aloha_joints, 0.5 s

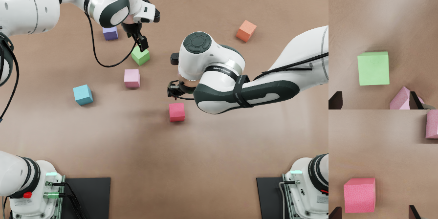R joints 29 11 30 -127 -9 137 61, 281 -59 144, 1 -1 -100, 6 -100 1, 89. L joints -18 27 -20 -104 12 130 9, 528 144 139, 1 -2 -100, -80 -60 1, 89. Camera -98 24 1029, 35 1 -94, -1 -100 -1
[-0.319, 0.474, -0.352, -1.809, 0.211, 2.265, 0.149, 0.99, 0.499, 0.183, 0.525, -2.216, -0.150, 2.384, 1.072, 1.00]

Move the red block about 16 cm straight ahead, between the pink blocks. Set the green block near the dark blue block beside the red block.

[-0.345, 0.522, -0.329, -1.726, 0.220, 2.211, 0.083, 0.99, 0.551, 0.273, 0.525, -2.127, -0.190, 2.363, 1.142, 1.00]
